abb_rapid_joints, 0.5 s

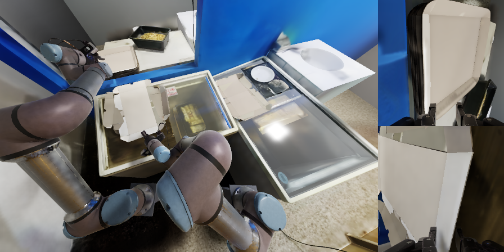R joints 140 -43 109 -214 -92 277, 388 351 44, 57 64 -51, -41 -32 -85, 29. L joints 109 -47 62 -155 -108 87, 857 654 286, 79 -6 -61, 61 27 75, 30. Camera 99 15 749, 46 2 -89, 2 -100 -1
T_ROB_R: MoveAbsJ [140.2,-42.8,108.5,-214.5,-92.0,277.1], vmax, fine, tool0;
T_ROB_R: g_MoveTo 28.6;
T_ROB_L: MoveAbsJ [109.2,-46.9,62.4,-155.1,-108.1,87.2], vmax, fine, tool0;
T_ROB_L: g_MoveTo 29.5;

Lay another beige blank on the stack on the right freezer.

T_ROB_R: MoveAbsJ [140.3,-35.2,105.8,-233.9,-94.0,276.7], vmax, fine, tool0;
T_ROB_R: g_MoveTo 15.8;
T_ROB_L: g_MoveTo 29.7;
